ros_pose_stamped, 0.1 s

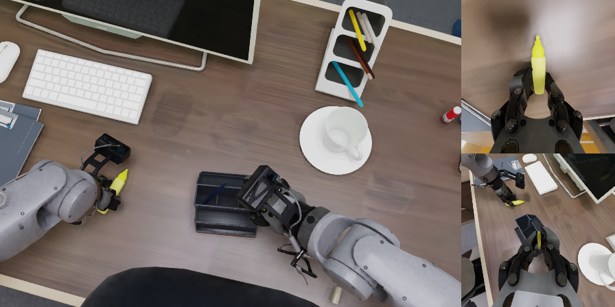R 362 10 211, 35 79 -50, 92 -40 0, 6. L 310 303 14, 17 -5 -98, -26 -96 0, 23. Camera 190 -4 1034, 27 7 -96, 25 -97 0
right_pose: {position: {x: 0.3623, y: 0.0101, z: 0.2109}, orientation: {x: -0.723, y: -0.474, z: -0.421, w: 0.274}}
right_gripper: {position: 0.0064}
left_pose: {position: {x: 0.3100, y: 0.3034, z: 0.0144}, orientation: {x: 0.987, y: -0.133, z: 0.086, w: 0.014}}
left_gripper: {position: 0.0235}

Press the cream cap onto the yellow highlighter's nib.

right_pose: {position: {x: 0.3608, y: 0.0113, z: 0.2057}, orientation: {x: -0.724, y: -0.477, z: -0.415, w: 0.275}}
right_gripper: {position: 0.0336}
left_pose: {position: {x: 0.3100, y: 0.3034, z: 0.0144}, orientation: {x: 0.987, y: -0.132, z: 0.086, w: 0.013}}
left_gripper: {position: 0.0000}
